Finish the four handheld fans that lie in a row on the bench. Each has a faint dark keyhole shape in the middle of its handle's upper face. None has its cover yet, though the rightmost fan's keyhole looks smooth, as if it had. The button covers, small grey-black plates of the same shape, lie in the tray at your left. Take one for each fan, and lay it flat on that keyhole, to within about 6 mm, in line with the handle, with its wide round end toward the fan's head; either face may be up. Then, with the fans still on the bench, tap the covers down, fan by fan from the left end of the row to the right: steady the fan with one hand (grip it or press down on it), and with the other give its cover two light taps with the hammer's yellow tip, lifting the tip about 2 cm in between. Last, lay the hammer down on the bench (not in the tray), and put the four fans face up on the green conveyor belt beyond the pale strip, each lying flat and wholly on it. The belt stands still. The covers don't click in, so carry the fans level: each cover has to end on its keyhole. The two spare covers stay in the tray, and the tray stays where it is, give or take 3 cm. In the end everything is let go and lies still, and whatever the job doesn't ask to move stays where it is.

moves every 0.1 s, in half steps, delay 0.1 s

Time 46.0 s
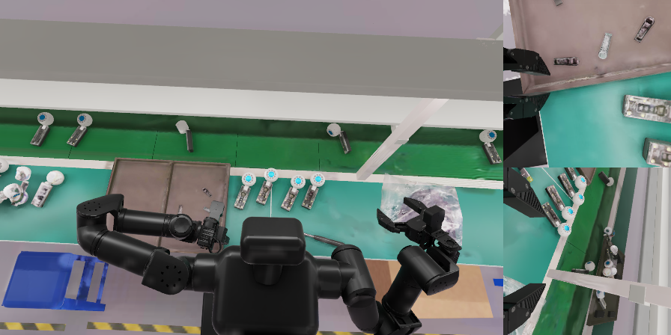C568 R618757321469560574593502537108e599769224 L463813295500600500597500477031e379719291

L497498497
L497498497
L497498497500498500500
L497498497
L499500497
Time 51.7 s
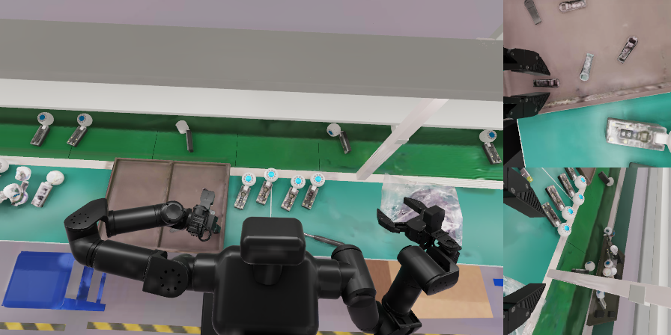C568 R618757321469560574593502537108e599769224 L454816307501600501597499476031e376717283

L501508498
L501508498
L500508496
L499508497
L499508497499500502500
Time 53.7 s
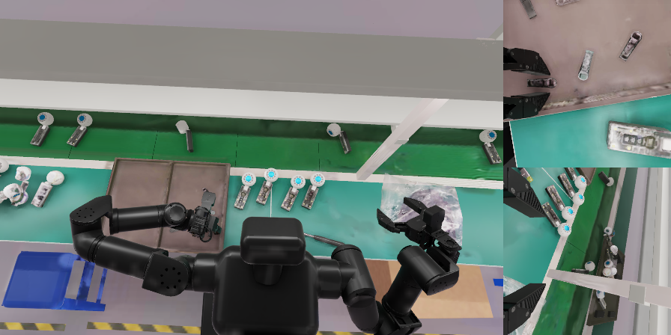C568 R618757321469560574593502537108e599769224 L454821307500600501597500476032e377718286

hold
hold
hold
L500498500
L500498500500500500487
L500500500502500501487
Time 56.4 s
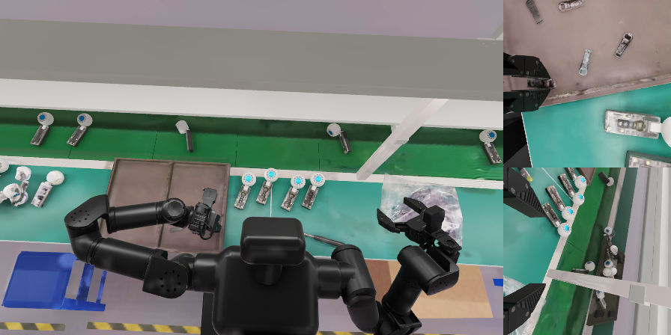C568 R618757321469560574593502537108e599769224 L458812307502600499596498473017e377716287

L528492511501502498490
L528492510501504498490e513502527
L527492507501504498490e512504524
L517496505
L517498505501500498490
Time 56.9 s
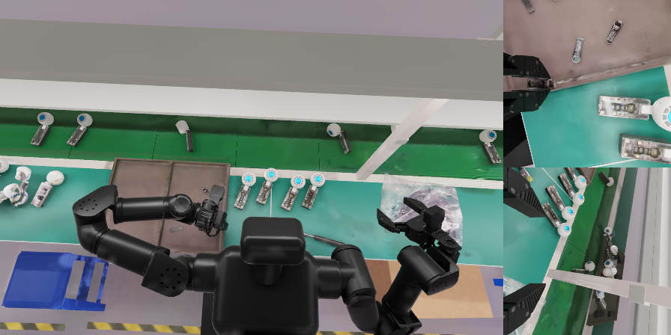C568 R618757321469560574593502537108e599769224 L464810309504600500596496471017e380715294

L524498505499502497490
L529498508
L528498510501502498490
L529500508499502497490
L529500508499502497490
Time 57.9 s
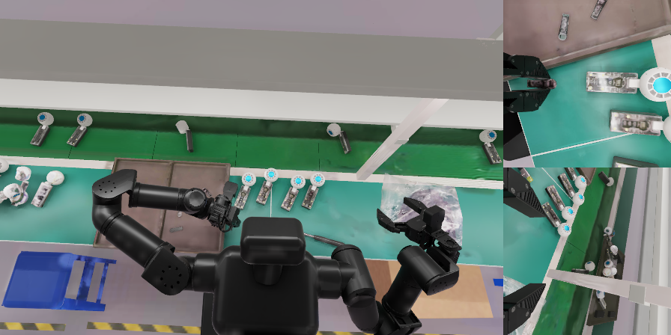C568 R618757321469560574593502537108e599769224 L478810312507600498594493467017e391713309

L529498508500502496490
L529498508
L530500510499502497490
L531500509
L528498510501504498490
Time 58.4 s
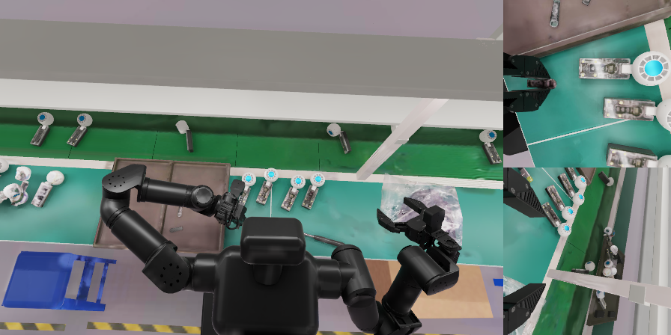C568 R618757321469560574593502537108e599769224 L486810314509600497593490466017e396715314

L529498508
L529498508499502497490
L529498508
L528500510499502497490
L531500509e520514515
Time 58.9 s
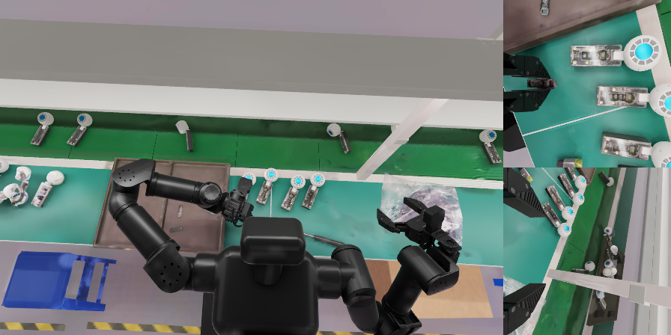C568 R618757321469560574593502537108e599769224 L492810315511599496593488464017e401715319

L531498509499504497490e521514513
L530498506
L529498508
L530498506499502497490
L531498509
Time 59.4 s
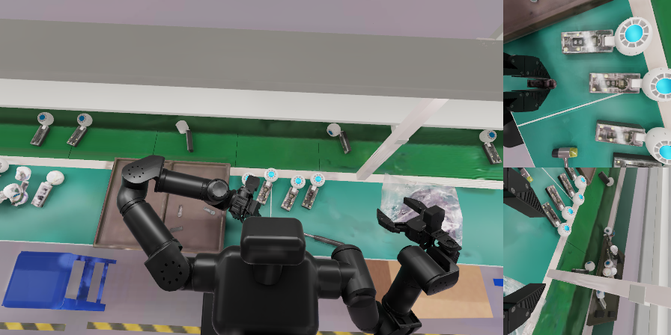C568 R618757321469560574593502537108e599769224 L499810317512599495591487462017e407717322

L531498509499502497490
L531498509
L529500508501502498490
L531498509500504496490e520514508
L531498509e518516508
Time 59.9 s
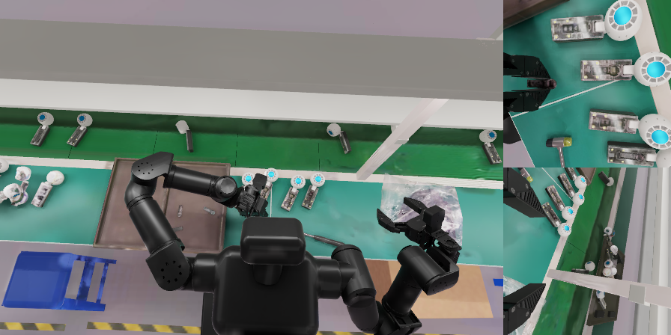C568 R618757321469560574593502537108e599769224 L507810319514599494590485460017e413717326

L531498509
L530498506499502497490
L529498508
L529498508499502497490
L532498507
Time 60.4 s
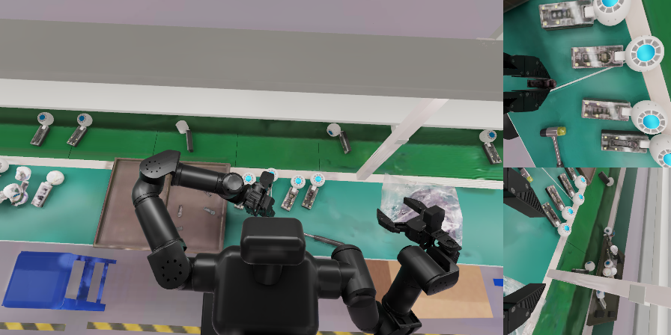C568 R618757321469560574593502537108e599769224 L515809320516598493589482458017e419720328

L531498509499502497490
L532498507e522518505
L529498508499504497490e522520505
L530500506
L530498510
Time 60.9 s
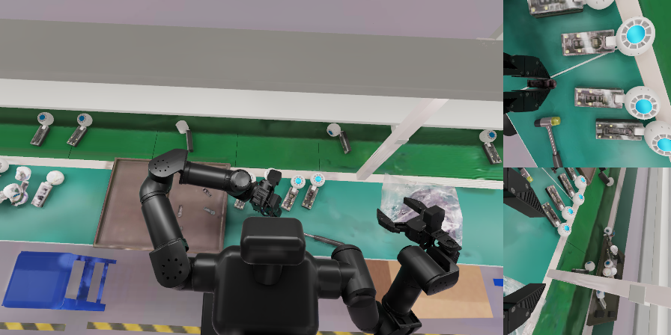C568 R618757321469560574593502537108e599769224 L521809322518598492588481456017e424722330

L532498507499502497490
L532498507
L529498508499502497490
L530498506e521518502
L530498506499502497490e522522500
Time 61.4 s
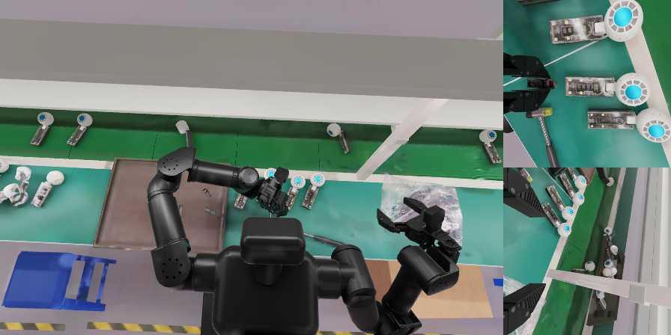C568 R618757321469560574593502537108e599769224 L529809324519598491587479455017e431723332

L533498505
L531498509499502497490
L529498508499504497490
L529498508
L529496508499502497490e522522498
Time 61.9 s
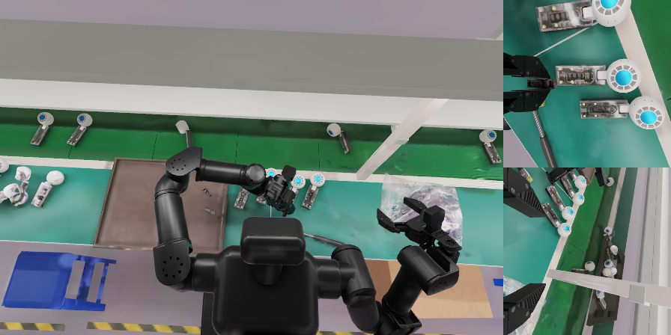C568 R618757321469560574593502537108e599769224 L536809326520597490585477453017e437726332

L528496505e519526497
L524500505497500497490
L522498505
L519498506
L521496502501502498490
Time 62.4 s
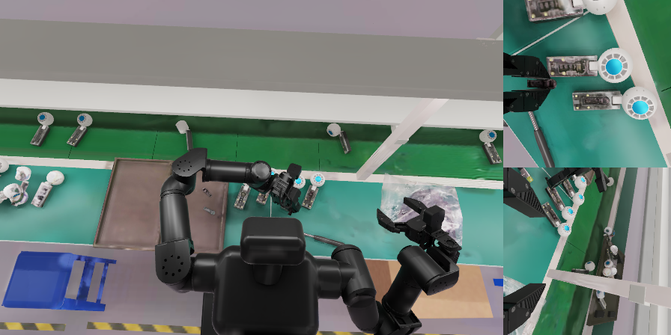C568 R618757321469560574593502537108e599769224 L541809327522597488584475452017e441729332

L516498502e514518497
L514498503498502499490e510522496
L514498502
L514498503
L512498503
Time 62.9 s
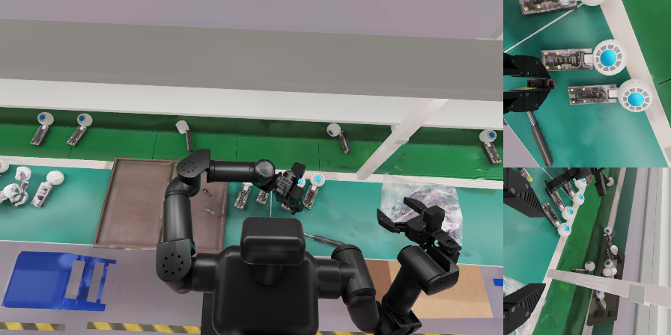C568 R618757321469560574593502537108e599769224 L545809328522597487584474451017e445731332

L506498500
L504500500
L504504502e502518496
L506504500e502520494
L507504499
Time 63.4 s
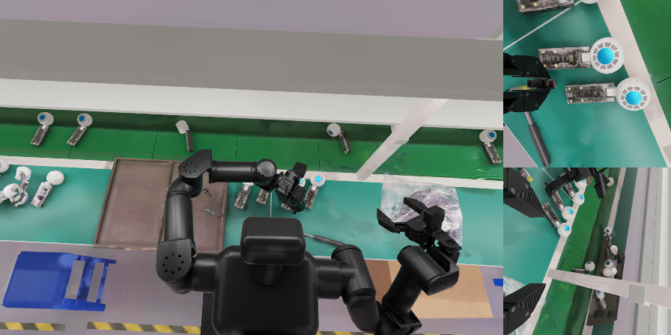C568 R618757321469560574593502537108e599769224 L546810328522597487584475451017e446733331

L506502500
L504502502
L502502501
L502504501
L501506498
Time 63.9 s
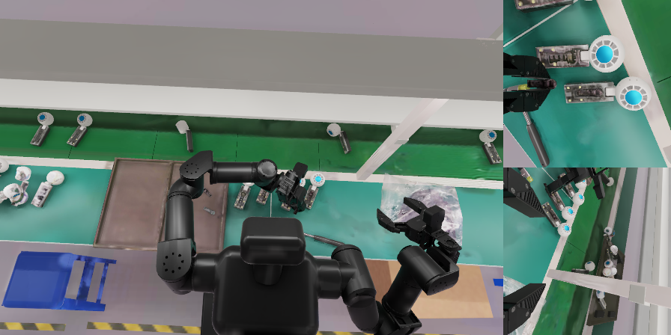C568 R618757321469560574593502537108e599769224 L547811328522597487584474452017e447734331

L501506498e498516495
L501506498e498516495
L503504499
L501504503
L500504500
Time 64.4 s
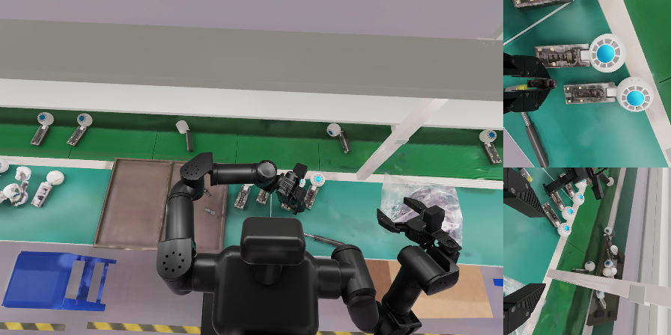C568 R618757321469560574593502537108e599769224 L547812328522597487584475451017e447736330

hold
hold
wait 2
L495500511
L491498522
L486496529
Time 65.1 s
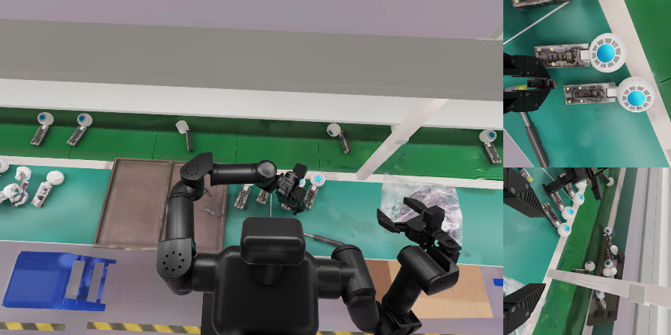C568 R618757321469560574593502537108e599769224 L546813329522597487583474451017e447736330

L489494528501496498490
L491494522
L491496522
L492496520
L493496517e494506498
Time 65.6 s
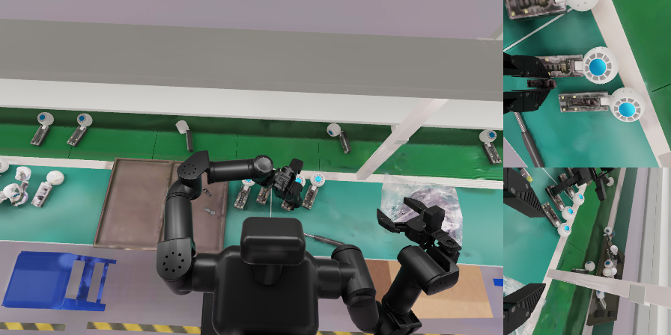C568 R618757321469560574593502537108e599769224 L544812334523596487584474452017e445736330

L494498515e494508498
L495500511
L494500515500496500490
L495500513
L495500513
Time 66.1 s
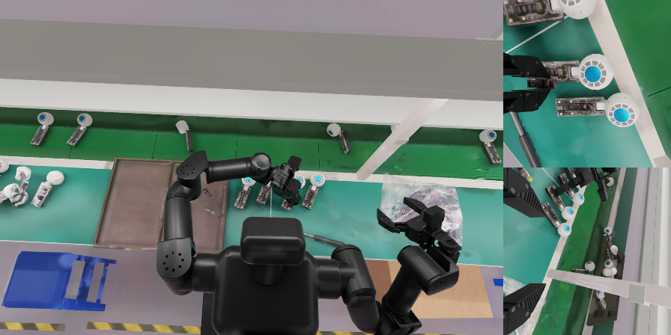C568 R618757321469560574593502537108e599769224 L543812337523596488584474453017e444736330

L495500511
L495500511
L495498511
L495498511
L495498511
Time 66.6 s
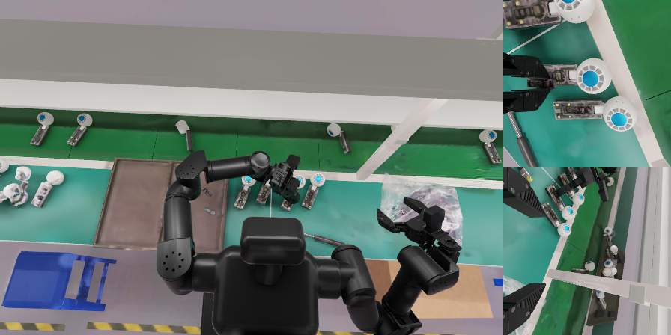C568 R618757321469560574593502537108e599769224 L542813338523596487584473453017e444736330

L495498511
L496498509
L496498509
L496498509
L495498511
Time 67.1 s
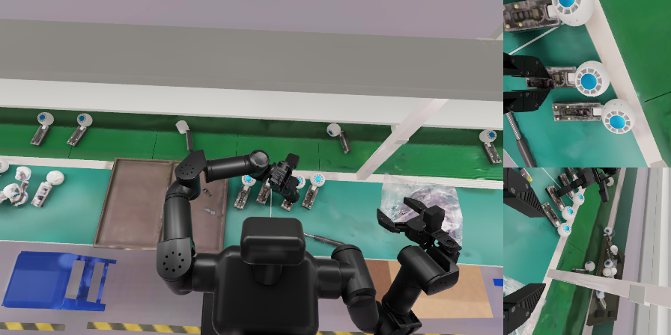C568 R618757321469560574593502537108e599769224 L541813339523596487584473453017e444736330

L495498511
L495498511
L497498512502498501490
L498498510e497508497
L497498507e497508497
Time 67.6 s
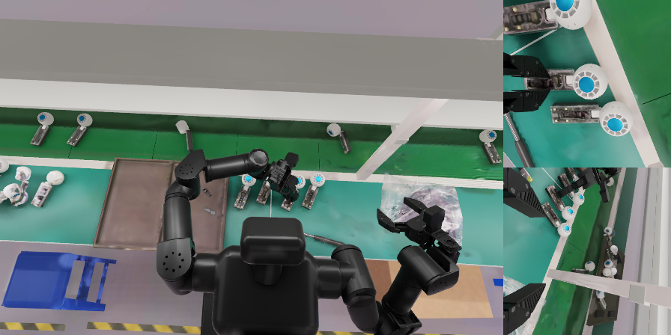C568 R618757321469560574593502537108e599769224 L541813341523597488585474454017e443736330

hold
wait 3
L497502501
L497504501500498500490
L497504501
L499504502
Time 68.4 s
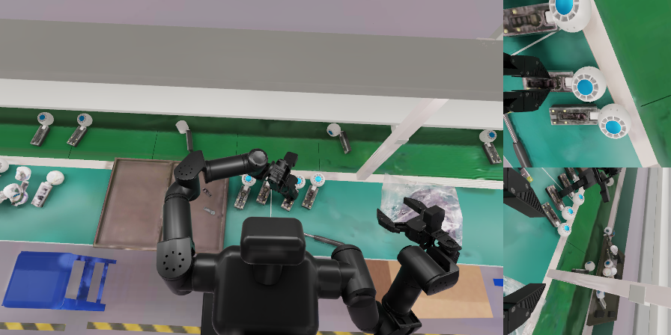C568 R618757321469560574593502537108e599769224 L540813341523597488585474455017e443737330

hold
L500504500
L500506500
L500506500
L500506500
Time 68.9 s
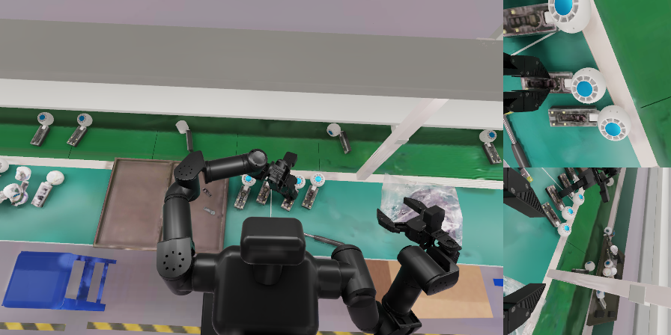C568 R618757321469560574593502537108e599769224 L540814342523597489585474455017e443737330

L501506498
L501508498
L501508498
L502506496
L502506496
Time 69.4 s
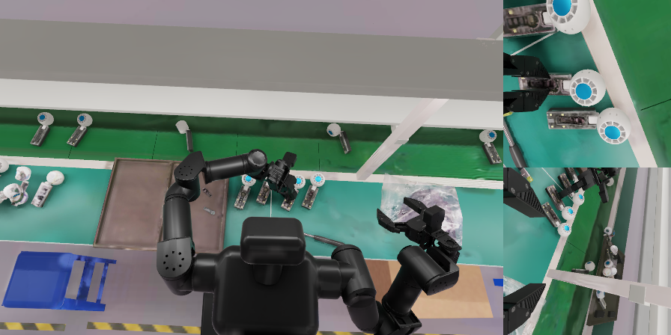C568 R618757321469560574593502537108e599769224 L539815342523597489585474455017e443738330

L502506496
L502508496
L503508497
L503506497
L500500500
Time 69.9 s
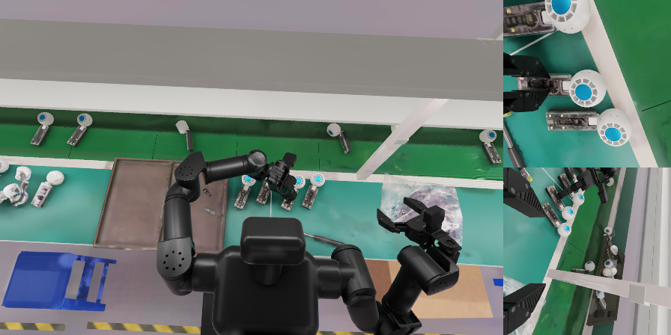C568 R618757321469560574593502537108e599769224 L540816342523597489585474455017e443738330

hold
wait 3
L502498501
L502496501
L503494499
L503496497
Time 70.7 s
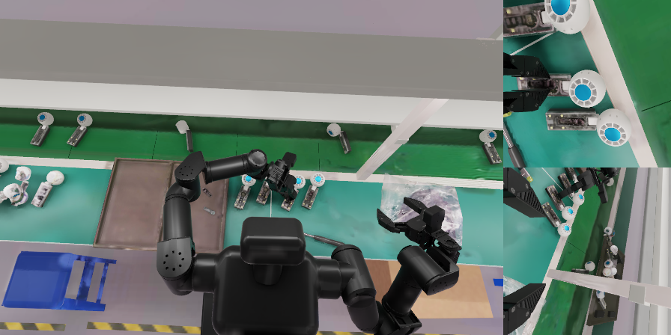C568 R618757321469560574593502537108e599769224 L539816342523597488585474455017e443738330

L504498495
L506498496
L504500495
L503502497
L503504497
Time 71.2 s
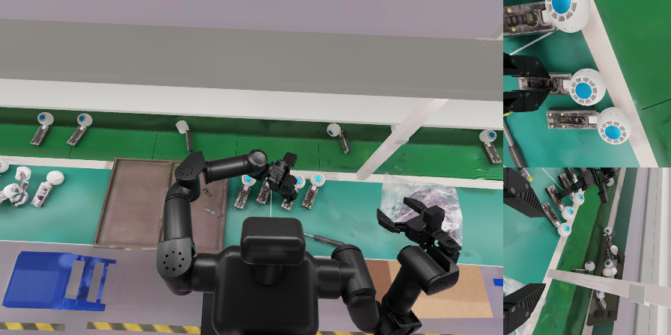C568 R618757321469560574593502537108e599769224 L540816342523597489585474455017e443738330

L503506499
L502506496
L502506496
L502506496
L500500500
hold
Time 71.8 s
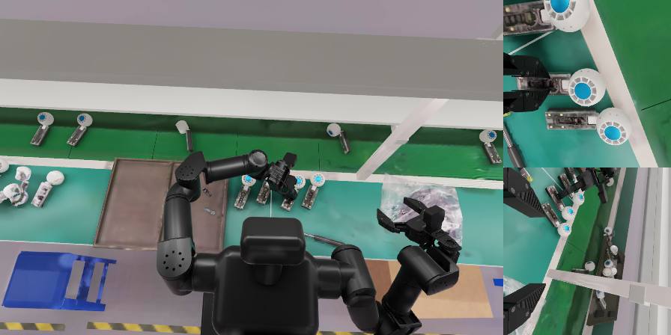C568 R618757321469560574593502537108e599769224 L540816342523597489585474455017e443738330

hold
hold
hold
L500500500500500500514
L500498500500500500508
L500498500500500500505
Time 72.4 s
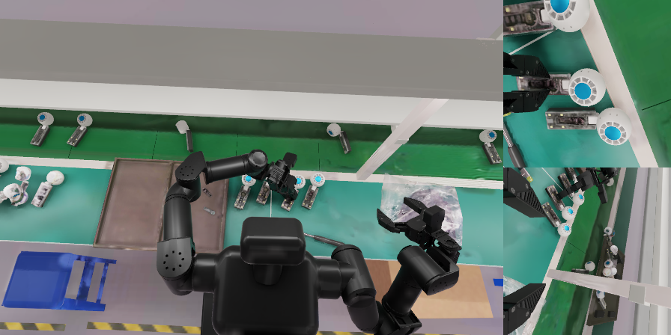C568 R618757321469560574593502537108e599769224 L540816342524596488585474455021e443738330

L500498500
L500484500
L500470500
L492470499503506499507
L482478497502512501507
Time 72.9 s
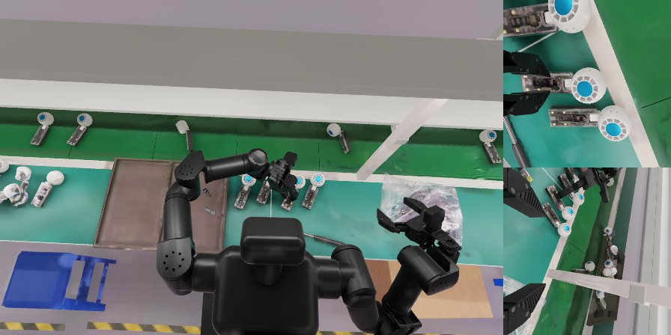C568 R618757321469560574593502537108e599769224 L539812341523597488584474453025e443736330

L474484494501516503506
L476488496502514501500
L476494496502512501500
L475498492501514503500
L474498489501514503500
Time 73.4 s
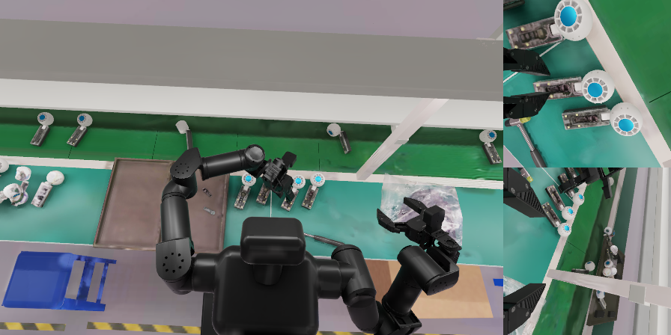C568 R618757321469560574593502537108e599769224 L533810339519597487578477441031e440734331

L473498493502514501500e486502498
L471498492502514501500e486504497
L482498492500510500500
L482498492500510500500
L478498491500512500500
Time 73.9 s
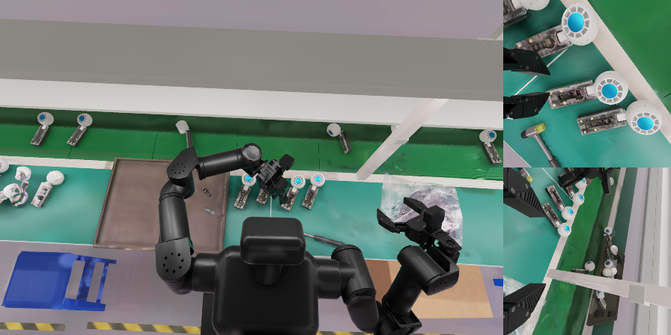C568 R618757321469560574593502537108e599769224 L527811337516598486571479433031e438733331

L475498492502514501500
L475498492502514501500
L475496492502514501500
L481496494500510500500
L483496493501510498500
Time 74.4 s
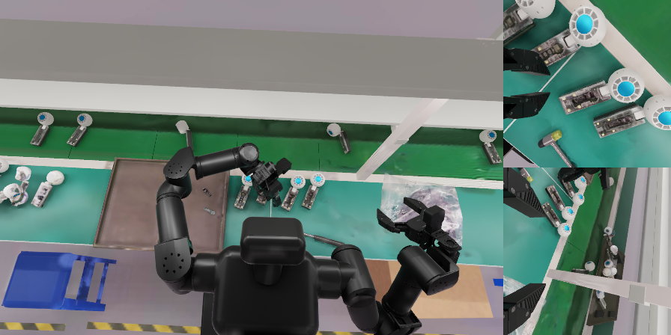C568 R618757321469560574593502537108e599769224 L520811335512598486563481425031e436732331

L477498493503512499500
L474498489502514501500
L475498487500516500500
L476498490500514500500
L482498492500510500500
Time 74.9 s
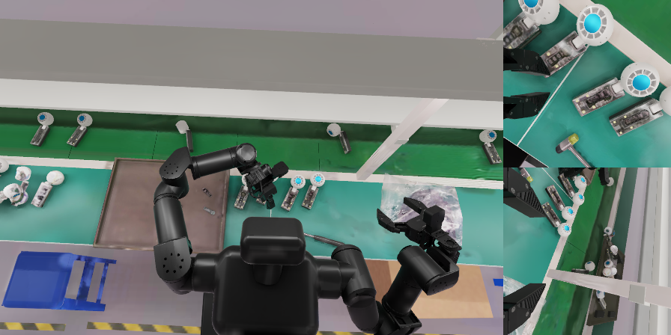C568 R618757321469560574593502537108e599769224 L513811333509599486552483417031e433731330

L482498491500510500500
L479498489502512501500e486480503
L475498487502514501500e484478502
L471498492502516501500
L472500490502514501500
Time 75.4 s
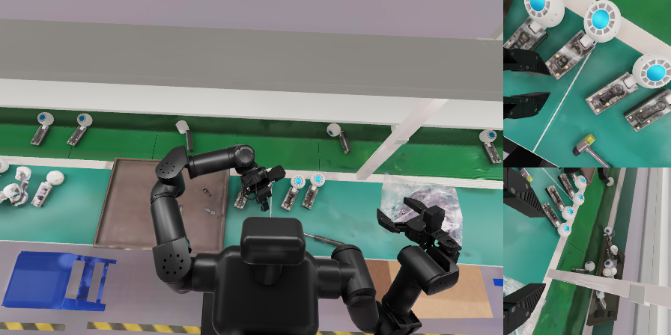C568 R618757321469560574593502537108e599769224 L507811331507599487544485411031e431729330

L482498491501510498500e485482500
L481498488501512498500e485476500
L474496494502514501500
L472498489502514501500
L475498487502514501500
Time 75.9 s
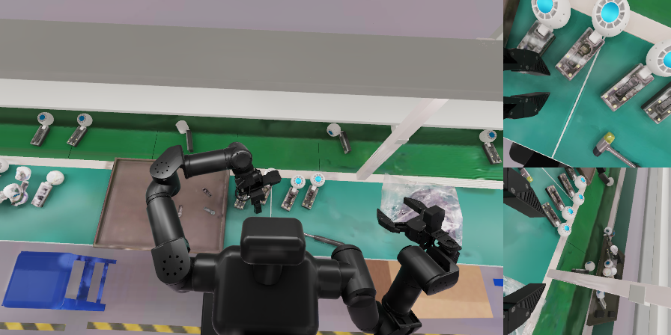C568 R618757321469560574593502537108e599769224 L501811330505599488533487406031e427727330

L474500485500514500500e481480499
L483498489501510498500e485470500
L478496495502512501500
L474500489502514501500
L475498487503514499500e478484495
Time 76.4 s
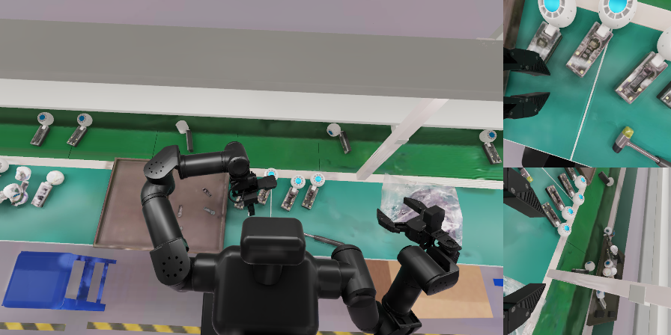C568 R618757321469560574593502537108e599769224 L494812328502599490521490403031e423724329

L476498486501514498500e478476495
L472498490502514501500
L479500489502510501500
L481498488500512500500
L477498488500514500500e481470494
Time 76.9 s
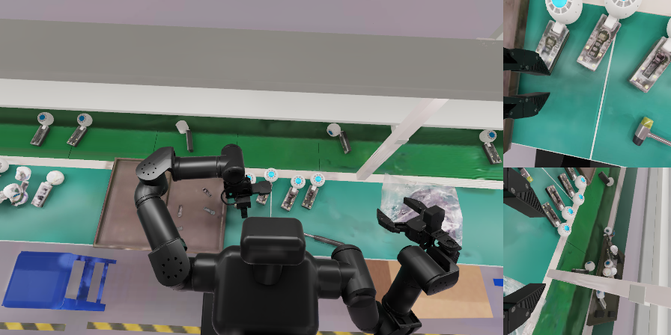C568 R618757321469560574593502537108e599769224 L488812326501600491510491401031e418721328

L476498486501514498500e478460495
L468498489504516502500
L469500487502516501500
L479500489500510500500
L479498487500510500500e485462494
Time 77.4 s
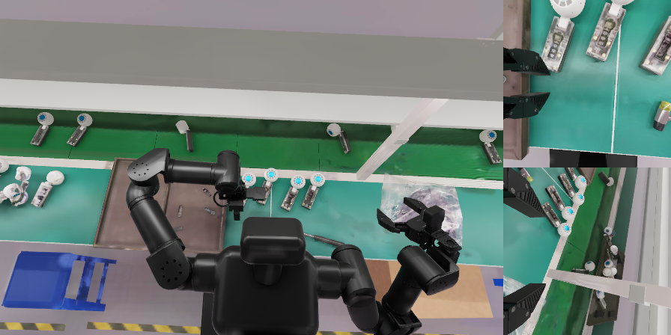C568 R618757321469560574593502537108e599769224 L481812323500600493497493400031e413715326

L475498487503514499500e484452491
L467498491504514502500
L469500487502514501500
L471500486500516500500
L477500486500512500500
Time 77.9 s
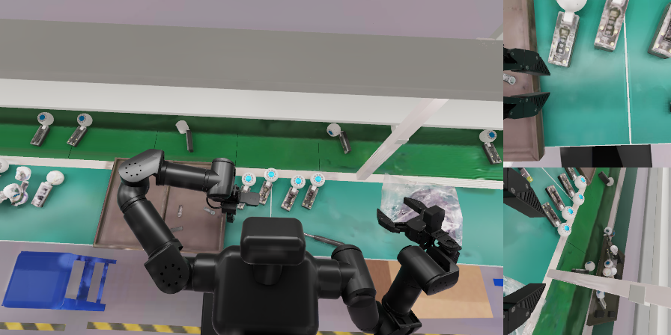C568 R618757321469560574593502537108e599769224 L475812321499600495484495401031e408709323

L479500487500510500500e486472488
L475500487501512498500e480470485
L470498490502514501500
L472500484500512500500
L477500486500512500500
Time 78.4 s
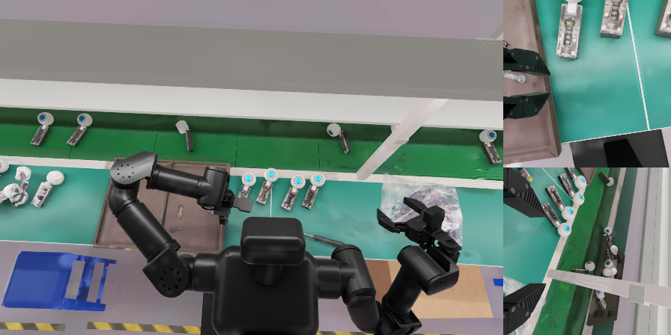C568 R618757321469560574593502537108e599769224 L469812320499600497474497403031e404704320

L479500487500510500500
L485498489500508500500
L485500489500506500500
L487500490501506498500
L487500490498506499500
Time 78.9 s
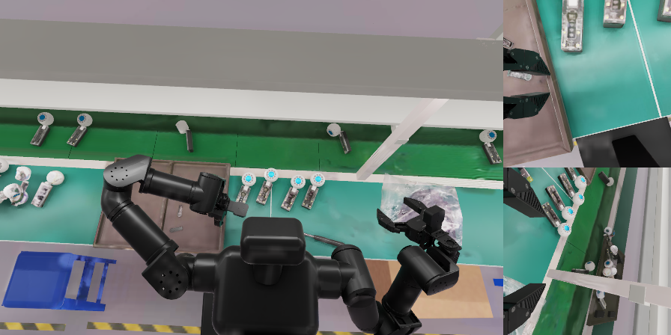C568 R618757321469560574593502537108e599769224 L465813318499600499467499406031e400702317

L487498490498506499500
L488498493500506500500
L490500492500506500500
L492500492
L490500492498504499500
